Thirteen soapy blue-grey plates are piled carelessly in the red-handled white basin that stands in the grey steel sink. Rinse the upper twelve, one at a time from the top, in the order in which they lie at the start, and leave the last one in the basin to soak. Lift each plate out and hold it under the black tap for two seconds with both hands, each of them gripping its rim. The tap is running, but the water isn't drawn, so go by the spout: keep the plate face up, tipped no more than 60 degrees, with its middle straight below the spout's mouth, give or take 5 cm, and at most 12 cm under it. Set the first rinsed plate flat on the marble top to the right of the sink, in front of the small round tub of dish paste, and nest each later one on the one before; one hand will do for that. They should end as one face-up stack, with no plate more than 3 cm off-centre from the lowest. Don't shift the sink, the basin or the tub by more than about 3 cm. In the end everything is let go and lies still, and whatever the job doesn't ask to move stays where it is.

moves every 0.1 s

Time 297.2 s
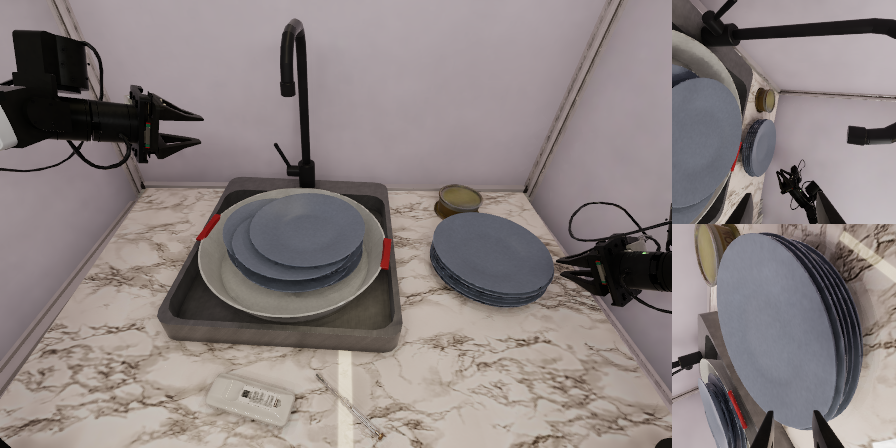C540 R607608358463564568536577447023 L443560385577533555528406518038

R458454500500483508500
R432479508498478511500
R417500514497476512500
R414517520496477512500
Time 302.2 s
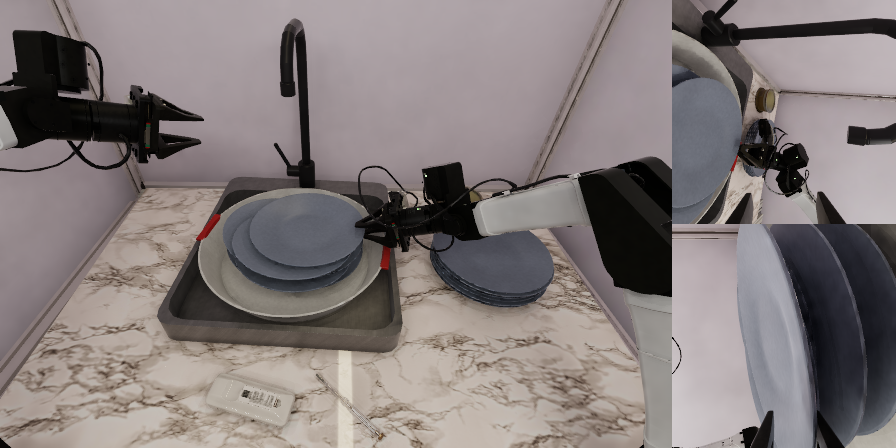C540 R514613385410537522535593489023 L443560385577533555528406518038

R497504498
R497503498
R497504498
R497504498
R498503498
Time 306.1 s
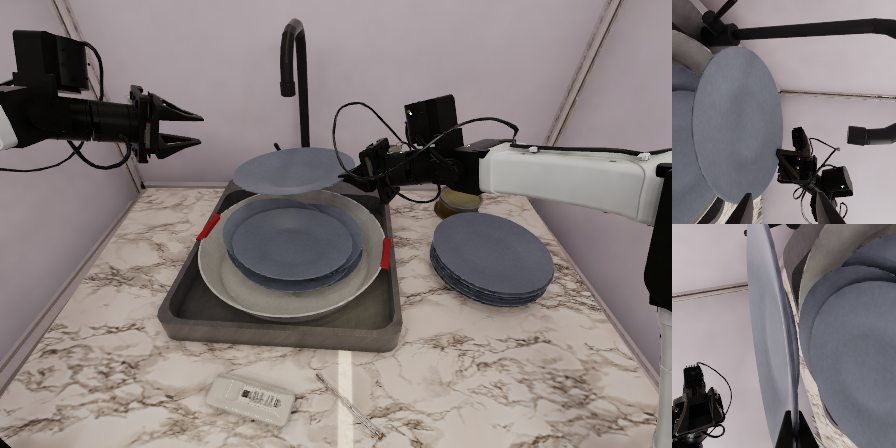C540 R505580387419538545530592476003 L443560385577533555528406518038

R498442499515498511498
R497465502511498508498
R496488504506499505498
R497505505
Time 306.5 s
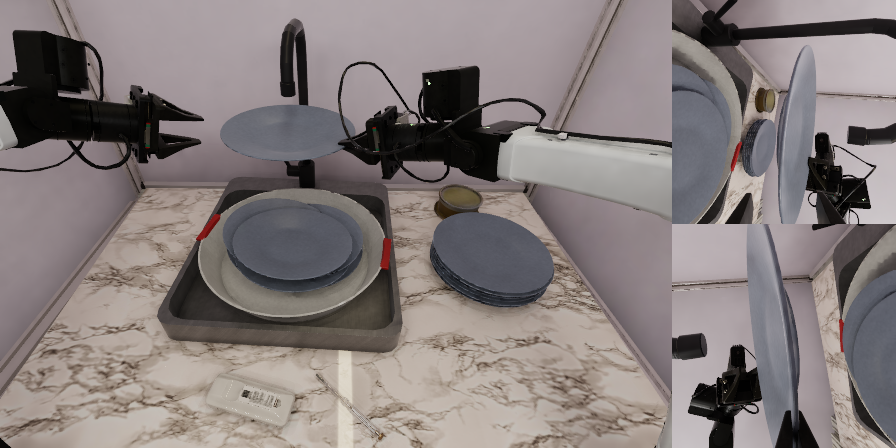C540 R504565386415525547522597488003 L443560385577533555528406518038

R499511505
R499513505
R500515504
R500517504498501498498
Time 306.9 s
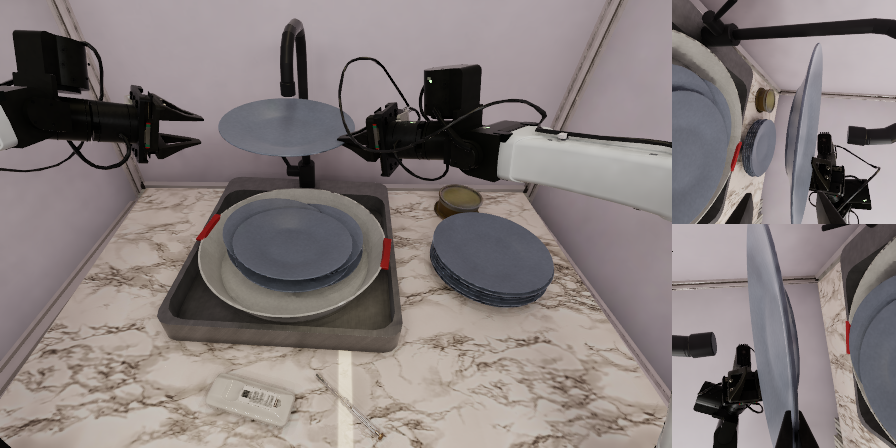C540 R504563386415522548520597490003 L443560385577533555528406518038

R500517504497501498498
R500517503497501498498
R500515503497501498498
R500511502
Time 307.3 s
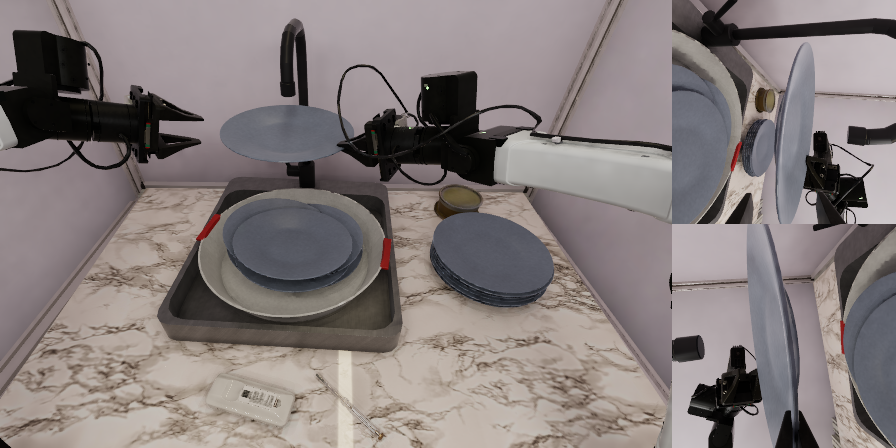C540 R503567387415524547521597488003 L443560385577533555528406518038

R501505502
hold
hold
hold
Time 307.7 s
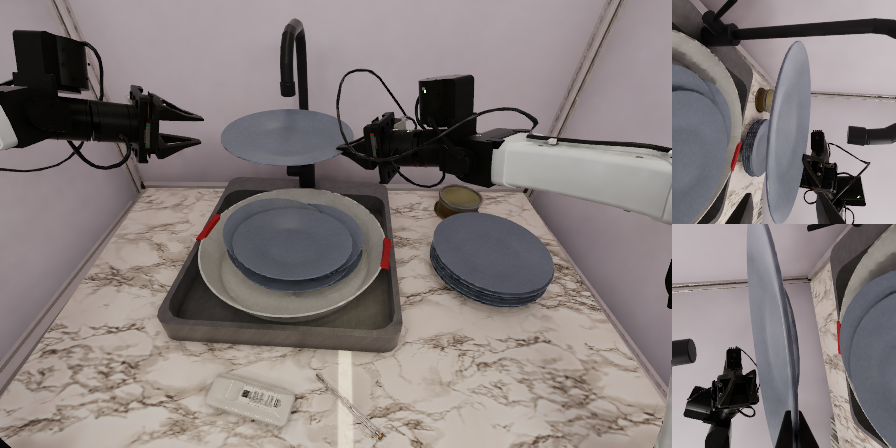C540 R503568387416525547521597487003 L443560385577533555528406518038

hold
hold
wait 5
L502501500500501500500
L503502500
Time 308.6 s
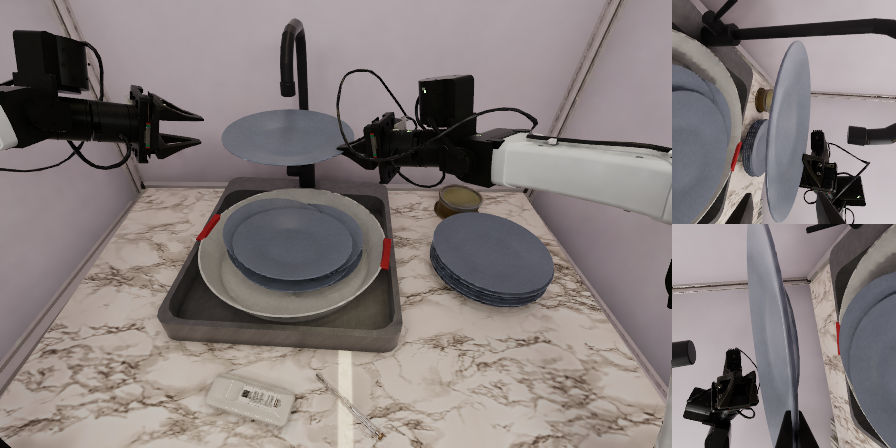C540 R504568387416525548522597487003 L443561385577534555528406518038

L507505501499502500500
R500498499 L510506501498503500500
R500497499 L517509501498504500500
R500497500 L523509500498506500500
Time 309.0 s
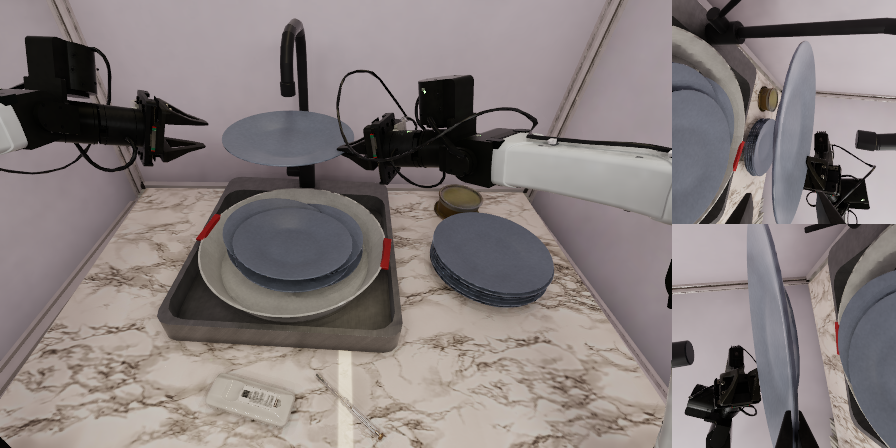C540 R504568387416526548522597486003 L445564387577535553529406520038

R500497500 L526510499498507500500
R500497500 L526509500498506500500
R500498500 L522507499498506500500
R500497500 L519506499499505500500
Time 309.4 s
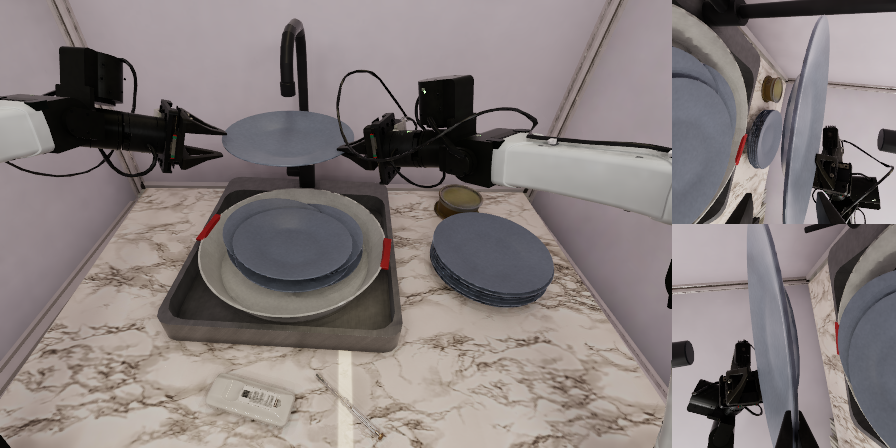C540 R504568387416526548522597486003 L452568387580537548530407522038

R500497500 L515502498499504500500
R500497499 L512501498500503500500
R500497500 L509499497
R500498500 L507499497
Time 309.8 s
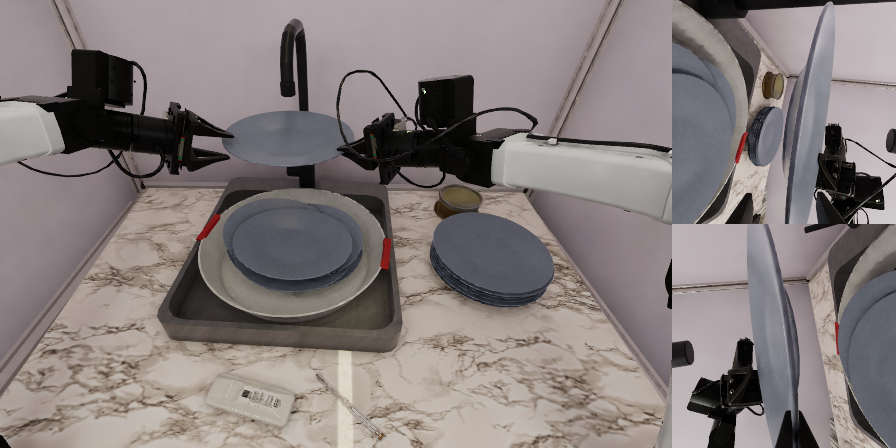C540 R504568387416526548522597486003 L454569387581538546531407522038

R500498500 L506498497
R500498500 L505498498
R500498500 L505498498
R500498500 L505498498
R500498500 L505498498
R500498500 L503498499
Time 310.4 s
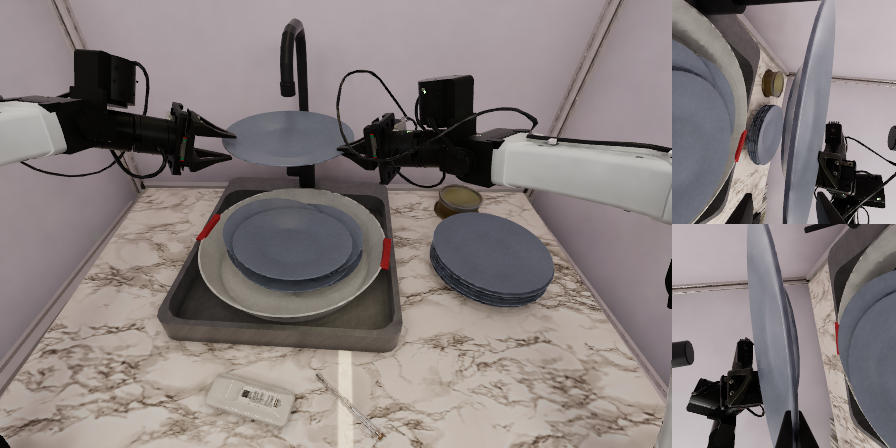C540 R504568387416526548522597486003 L455569387581538545531407521038

R500498500
R500498499
R500498500
R500498500
hold
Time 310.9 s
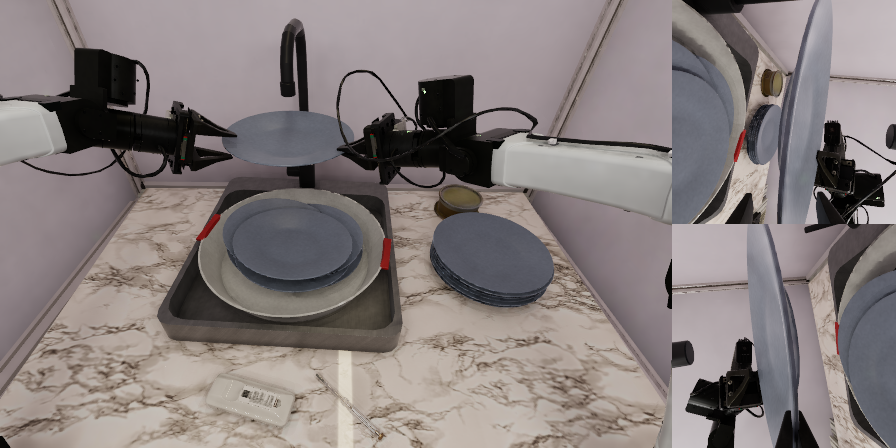C540 R504568387416526548522597486003 L456568387581537545531407521038

R500498500 L500501500500500498462
R500498500 L500500500501500497462
L500500500502500495479
L500503499503501494500
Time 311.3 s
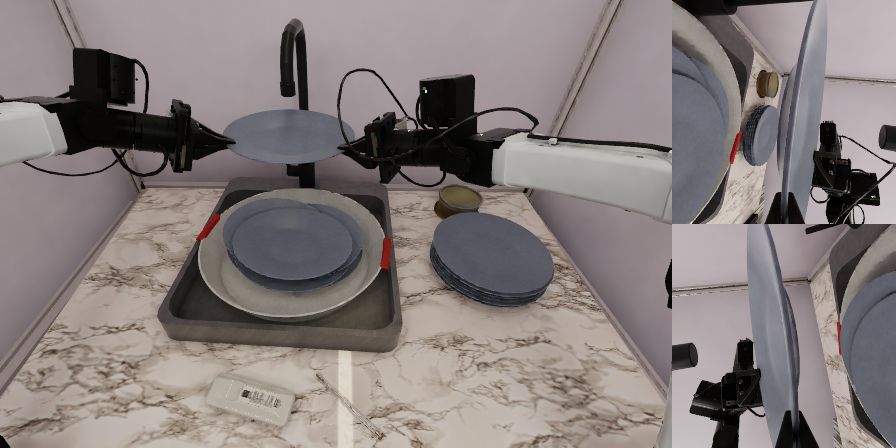C540 R504568388416525548521597485003 L456567388582534546528406519003

L499504498502501495500
L499503496501500496500
R499498498 L498501496
R498498498 L498501495
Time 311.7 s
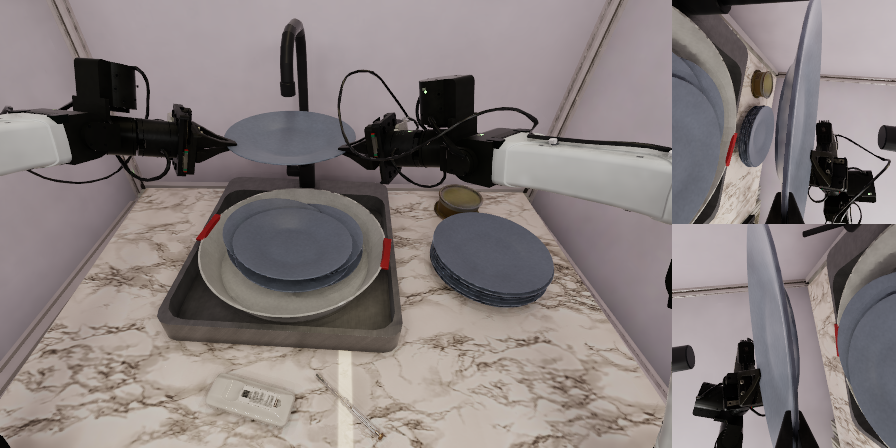C540 R504569388417526549522597485003 L456568388583531546526405517003

R498498498 L498500495
R498498498 L498500495
R498497498 L498499495
R498497498 L498498495
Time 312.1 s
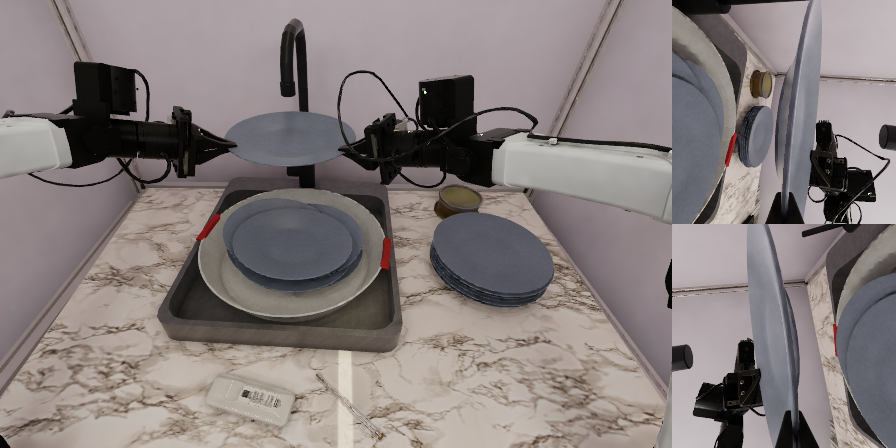C540 R504569388417526548522596486003 L456569388583530546525405517003

R499497498 L498498496
R499497499 L499498497
R500497500 L499498498
R500497500 L500498498
R500497500 L500498498
R500497500 L501499498
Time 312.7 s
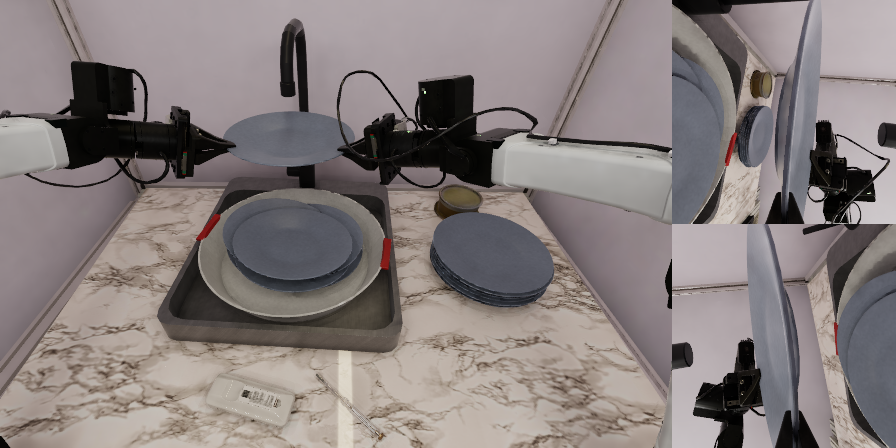C540 R504569387416526548522597486003 L456569387583530547525405517003

R500498500 L500499498
R500498500
R500498500
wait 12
L501500500500501499522
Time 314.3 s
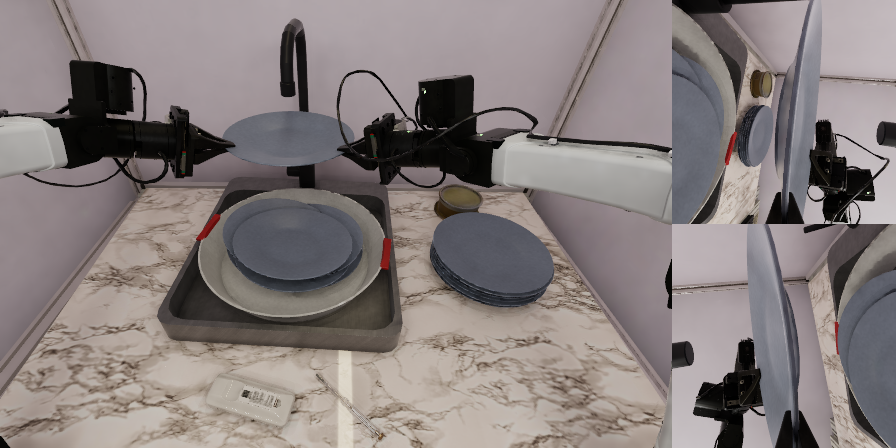C540 R504569387416526547522597486003 L456568387583530546525405518004

L501500500500501499522
L497498500501500500518
L491497503502496502500
R507502498 L478491502503493504500
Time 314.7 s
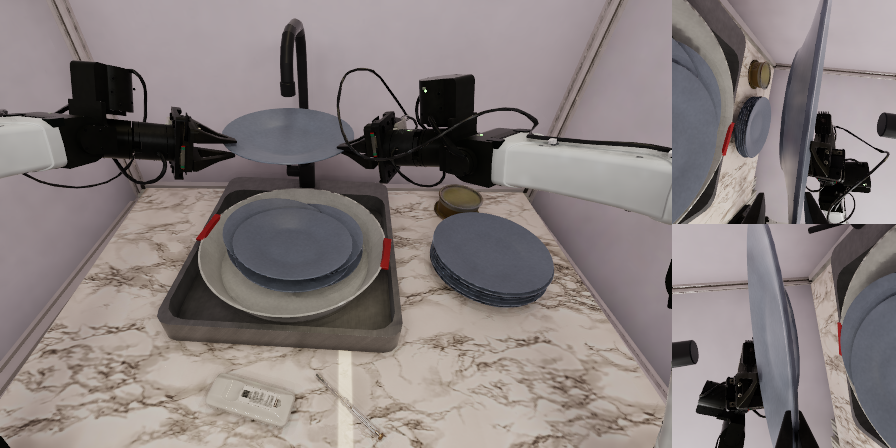C540 R504568387416525548521597487003 L456568385585530543523405520023

R514503496499502499498 L466485500504491505500
R531505491499505499498 L459491489504484507500
R545509485498507498498 L460501477504480509500
R568516482497510498498 L482526468501478509500
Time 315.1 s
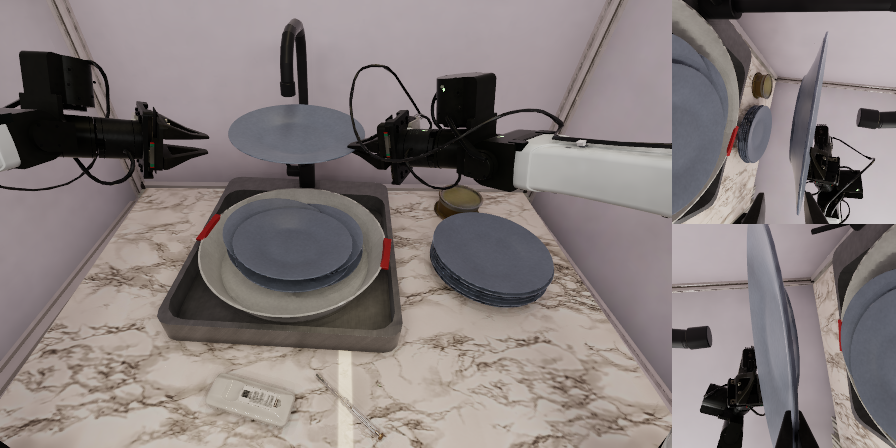C540 R511565382417523550520597488003 L446565378579532552524405522023

R582520483496513497498 L499542469500477508500
R590523481496514497498 L512553475499476507500
R591524479496514497498 L516555480499474506500
R588525476496513498498 L512549484501472505500
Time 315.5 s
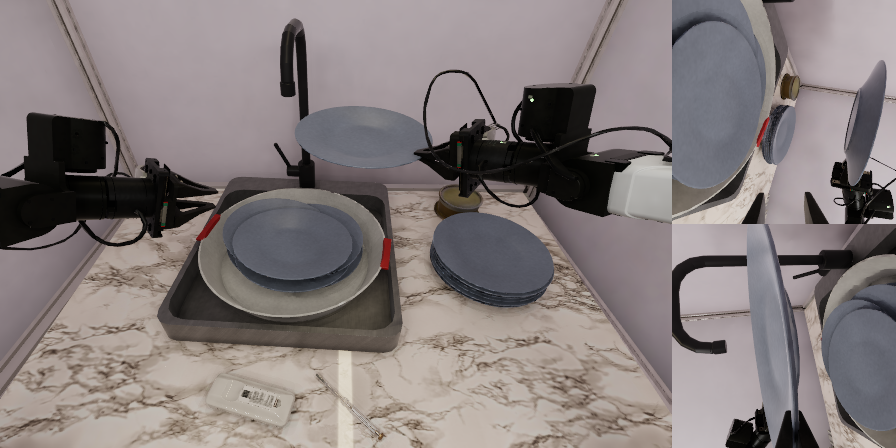C540 R539564376426523563519597486003 L453582361570542558527409532023

R585528474495512498498 L509541486503470504500
R584531474494511498498 L507538488505470503500
R583535474492510498498 L505539489505470502500
R582543473490510498498 L499537498505473501500
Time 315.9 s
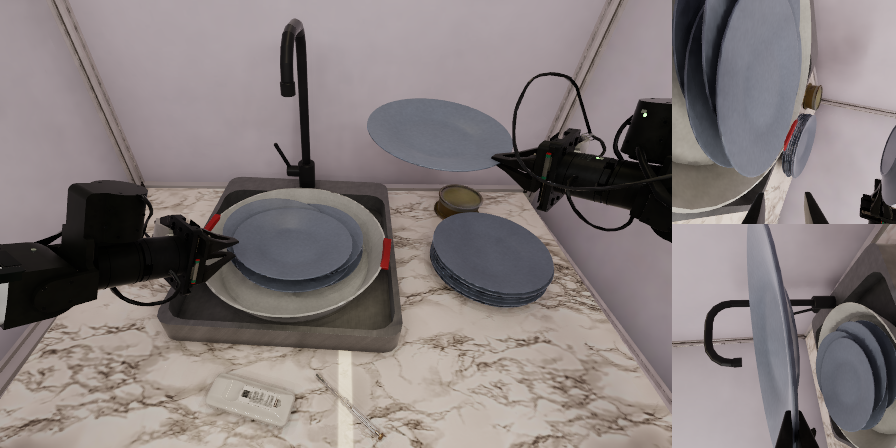C540 R568562368438518576516598490003 L461598349559547565527412539023

R581552472486509498498 L494534505506476501500
R575569472484508499498 L489523515507480500500
R571581474482507501498 L489520517507484500500
R552602480481504502498 L491514515507488500500
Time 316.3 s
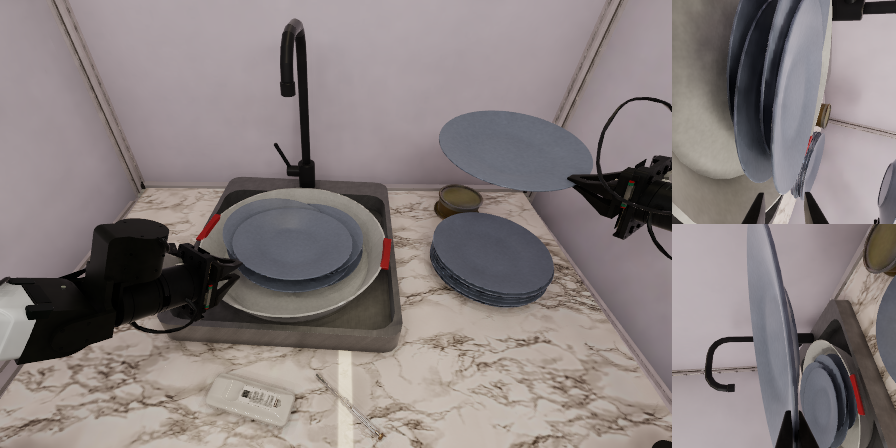C540 R596569362452520586518597487003 L460607349551548572523412542023

R535615485481502504498 L492508513507490500500
R515619492484499504498 L494503511506492501500
R502616496486497505498 L494501510506493501500
R498598498490497504498 L494502509505493502500
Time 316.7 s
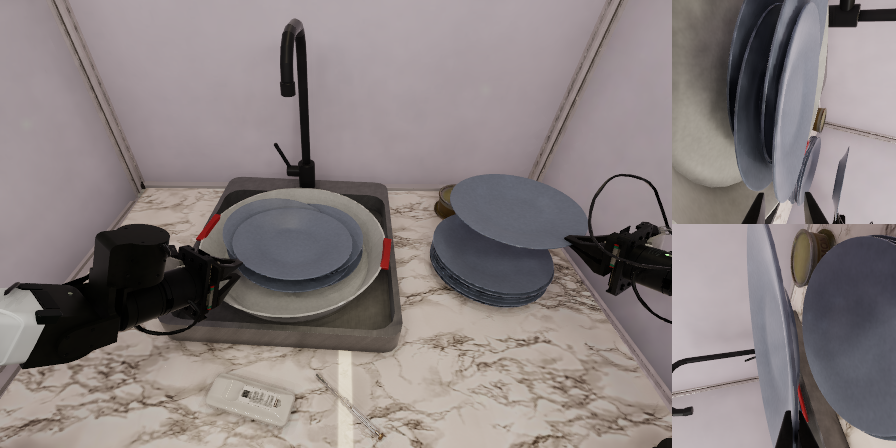C540 R604599360456530584517595475003 L460607350550545574520411540023

R498578498494497503498 L494504508504493502500
R497557497497497502498 L493505507503493503500
R497546495497498502498 L493505506503494503500
R495538491496498504498 L493502505503495502500
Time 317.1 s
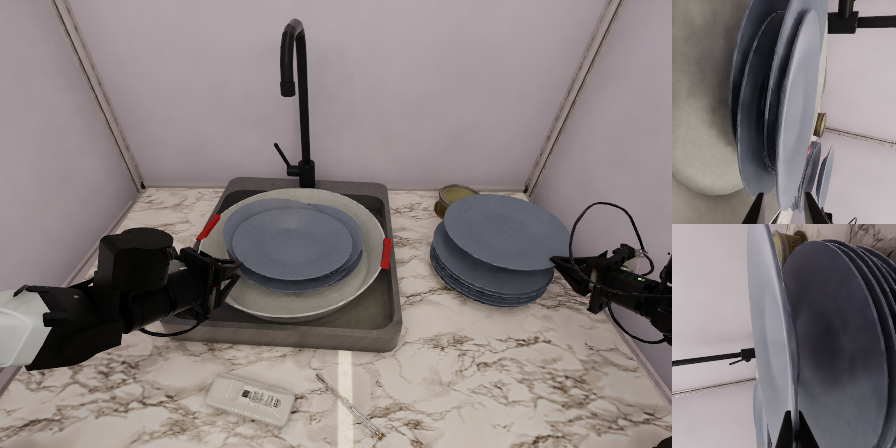C540 R605610362456529585519595477003 L459609351547544576520410539023

R493537489493498505498 L495499505502496501500
R493535487491498506498 L497499503
R492535486489498507498
R492535484487498507498
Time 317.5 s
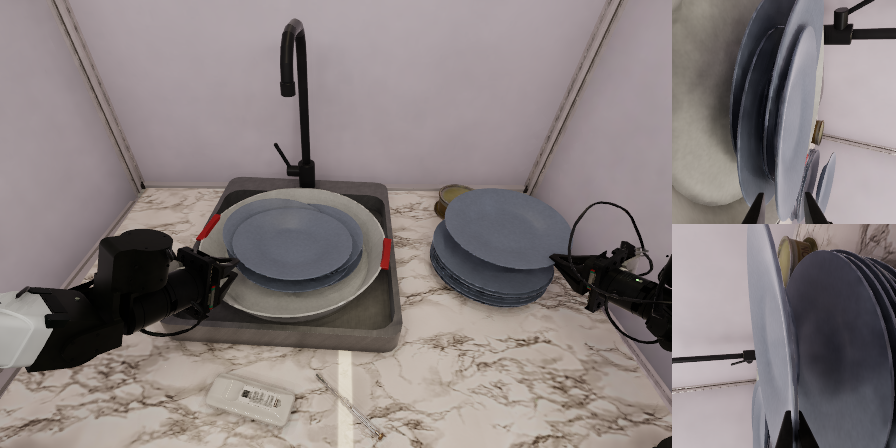C540 R605610363457525587521596483003 L458609352544543579520410539023

R491537483486498508498
R491539483485498508498
R491539483485498508498
R491536484486498508498
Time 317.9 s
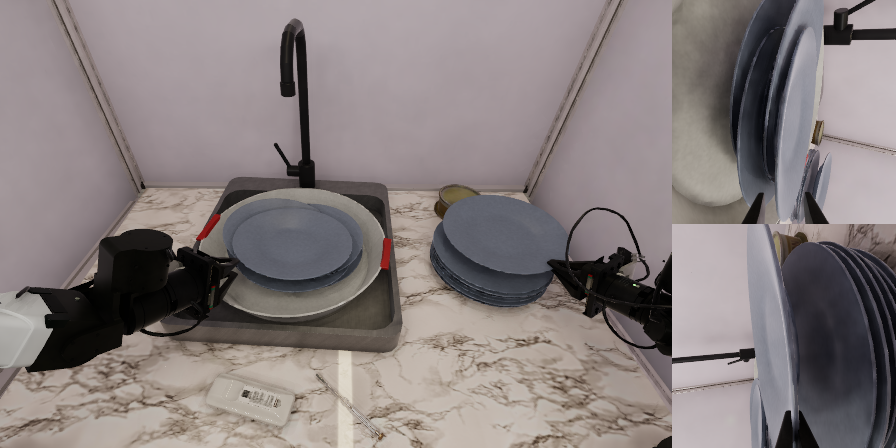C540 R604614361456529585519596478003 L458609352544543579520410539023

R493526488489498506498
R496513493494498504498
R498504497497499502498
hold
